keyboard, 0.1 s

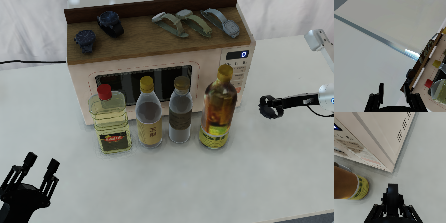R 279 726 574, -53 71 46, 83 31 47, 23. L -211 535 291, 45 -49 75, 54 81 20, 40. Camera 833, 0 80 60, 100 0 0

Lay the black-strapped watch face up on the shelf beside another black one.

R> a3 r9 s9 k1 j4 x23 L> d4 r1 w1 k2 e1 l4
